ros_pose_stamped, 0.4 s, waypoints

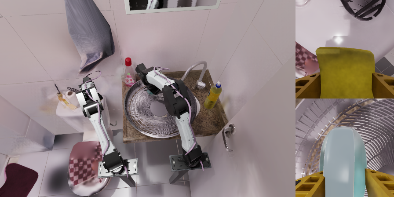R 460 -53 65, 33 -32 -89, -80 -60 -8, 43. L 479 384 -94, 9 14 -99, 71 -70 -3, 61. Camera -171 36 930, 54 -3 -84, -8 -100 -1
right_pose: {position: {x: 0.4600, y: -0.0533, z: 0.0653}, orientation: {x: 0.864, y: -0.444, z: 0.225, w: 0.067}}
right_gripper: {position: 0.0435}
left_pose: {position: {x: 0.4789, y: 0.3840, z: -0.0940}, orientation: {x: -0.919, y: -0.385, z: -0.068, w: 0.045}}
left_gripper: {position: 0.0605}

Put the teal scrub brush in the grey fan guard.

right_pose: {position: {x: 0.4608, y: -0.0486, z: 0.0503}, orientation: {x: 0.869, y: -0.440, z: 0.218, w: 0.060}}
right_gripper: {position: 0.0800}
left_pose: {position: {x: 0.4511, y: 0.3472, z: -0.0312}, orientation: {x: -0.925, y: -0.369, z: -0.085, w: 0.044}}
left_gripper: {position: 0.0500}
